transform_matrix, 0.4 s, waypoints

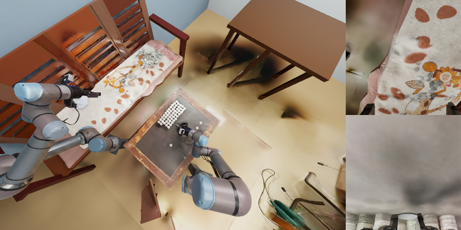R 397 -86 30, 25 76 -60, -95 32 0, 24. L 370 539 352, 48 1 -87, -1 100 1, 88. Camera 250 -94 989, 23 9 -97, 34 -94 0
right matrix: -0.193 -0.949 0.251 0.397 -0.569 0.317 0.759 -0.086 -0.800 0.004 -0.600 0.030; gripper: 0.024
left matrix: -0.875 -0.010 0.484 0.370 -0.006 1.000 0.011 0.539 -0.484 0.007 -0.875 0.352; gripper: 0.088

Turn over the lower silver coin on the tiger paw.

right matrix: -0.091 -0.995 0.035 0.354 -0.918 0.098 0.385 -0.094 -0.386 0.003 -0.922 0.038; gripper: 0.013
